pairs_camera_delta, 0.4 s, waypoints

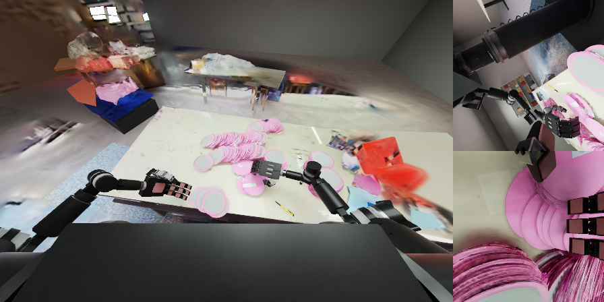R 271 198 971, -60 71 36, -30 -62 73, 71, tips -28 90 163, -15 162 187, -19 187 164, -16 207 137. L -281 205 731, 80 -49 35, -37 -85 -37, 117, tips -31 -93 163, 54 -218 211, 49 -243 185, 45 -260 152. Base. Camera 932, 0 -65 -76

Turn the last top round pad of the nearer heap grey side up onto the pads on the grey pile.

R: position x=-6 y=+13 z=-12 rotation rx=+0.1 ry=-0.5 rz=+0.3 grip=-1 thumb thumb_x=+0 thumb_y=+0 thumb_z=+0 index index_x=+0 index_y=+0 index_z=+0 middle middle_x=+0 middle_y=+0 middle_z=+0 ring ring_x=+1 ring_y=+0 ring_z=+0 | L: position x=+0 y=+0 z=+0 grip=-1 thumb thumb_x=+1 thumb_y=+0 thumb_z=+1 index index_x=+0 index_y=+0 index_z=+0 middle middle_x=+0 middle_y=+0 middle_z=+0 ring ring_x=+0 ring_y=+0 ring_z=+0 | base forward=+0 left=+0 turn_left=+0.0
